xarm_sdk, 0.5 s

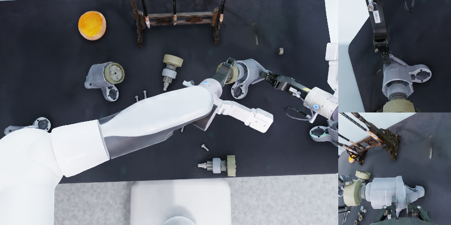R 547 -238 86, 58 65 -49, 26 -72 -65, 18. L 533 -109 125, 54 -38 -75, -70 29 -65, 62. Camera 294 10 868, 16 5 -99, 4 -100 -4
right.set_servo_cartesian([546.9, -237.8, 86.2, -127.2, -35.8, -17.4])
right.set_gripper_position(220)
left.set_servo_cartesian([533.3, -109.3, 124.6, -139.0, -6.1, -118.2])
left.set_gripper_position(757)

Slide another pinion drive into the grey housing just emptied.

right.set_gripper_position(0)
left.set_servo_cartesian([539.1, -129.4, 105.6, -139.3, -6.3, -118.4])
left.set_gripper_position(252)
